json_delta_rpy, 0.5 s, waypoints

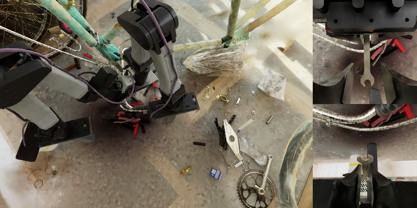R 141 -50 207, -11 33 -94, -94 -33 0, 14. L 123 -1 220, 15 -48 -87, -95 -32 1, 47. Camera -179 -111 988, 29 -7 -96, -24 -97 0

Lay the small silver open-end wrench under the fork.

{"right": {"position": {"x": -0.1, "y": 0.0, "z": -0.1}, "rotation": {"roll": -0.1, "pitch": 0.0, "yaw": 0.1}, "grip": 0.00}, "left": {"position": {"x": 0.0, "y": -0.1, "z": 0.0}, "rotation": {"roll": 0.0, "pitch": 0.0, "yaw": 0.1}, "grip": 0.00}}
